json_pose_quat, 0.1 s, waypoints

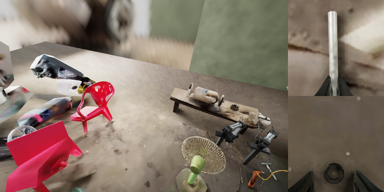R 425 -405 -386, 46 4 -89, 8 -100 -1, 47. L 274 23 -390, 33 5 -94, 12 -99 -1, 9. Camera -1433 667 1517, 70 35 -62, 45 -89 0
{"right": {"position": [0.425, -0.405, -0.386], "rotation": [0.013, -0.971, -0.039, -0.235], "gripper": 0.047}, "left": {"position": [0.274, 0.023, -0.390], "rotation": [0.014, -0.984, -0.057, -0.169], "gripper": 0.009}}

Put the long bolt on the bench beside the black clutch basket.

{"right": {"rotation": [0.015, -0.971, -0.042, -0.236], "gripper": 0.046}, "left": {"position": [0.260, 0.028, -0.350], "rotation": [0.018, -0.985, -0.060, -0.163], "gripper": 0.004}}
